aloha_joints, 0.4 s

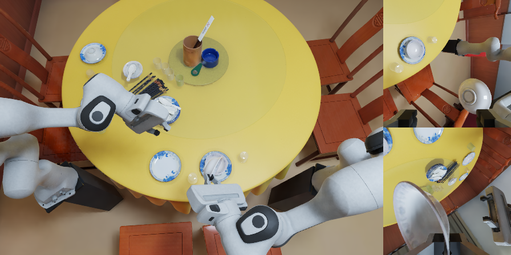R joints 56 10 -13 -106 -71 97 15, -64 -53 446, 89 34 -31, -13 83 55, 5. L joints -30 -16 3 -132 -62 144 26, 102 116 458, -35 -72 -60, -5 -62 78, 58. Camera -225 -5 1264, 39 2 -92, 1 -100 -1
[-0.531, -0.283, 0.058, -2.307, -1.074, 2.511, 0.457, 0.74, 0.981, 0.180, -0.231, -1.844, -1.232, 1.692, 0.258, 0.06]

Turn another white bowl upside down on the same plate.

[-0.584, -0.158, 0.052, -2.146, -1.193, 2.505, 0.613, 0.76, 1.012, 0.074, -0.229, -1.927, -1.314, 1.630, 0.435, 0.00]
